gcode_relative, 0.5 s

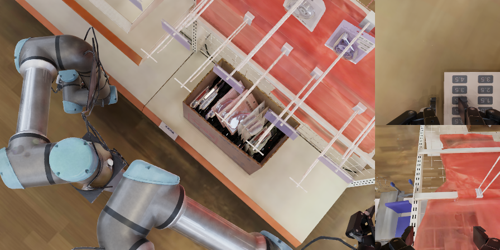R 371 -368 1088, 83 0 -55, 2 100 3, 88. L 193 706 13, 0 0 -100, 88 48 0, 36. Camera 98 -19 2134, 14 12 -98, 66 -75 0

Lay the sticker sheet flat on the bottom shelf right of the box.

T2 G91 G1 X-0.5 Y-0.2 Z-2.3 A0.0 B0.0 C0.0 S36.4
